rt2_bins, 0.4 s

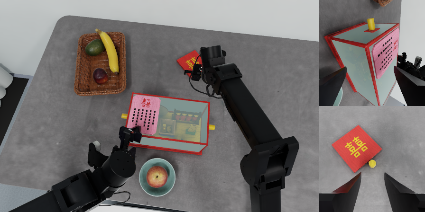R 584 -129 77, 57 -1 -82, -4 -100 -1, 40. L 278 90 156, 75 -21 -62, 60 -17 78, 83. Camera 144 5 765, 38 4 -92, 11 -99 0

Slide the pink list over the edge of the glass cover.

0 129 130 125 129 128 120 137 128 128 128 128 128 128 10
